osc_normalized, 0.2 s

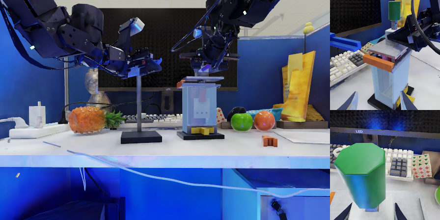R 564 -132 209, 93 13 -34, 14 -99 0, 38. L 475 18 199, 67 -74 -6, -74 -67 0, 41. Camera -38 -13 99, 100 0 -2, 0 -100 -1

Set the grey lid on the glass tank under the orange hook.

[0.001, 0.002, -0.005, 0.000, 0.000, 0.000, 0.38, 0.001, -0.002, 0.000, 0.000, 0.000, 0.000, 0.05]
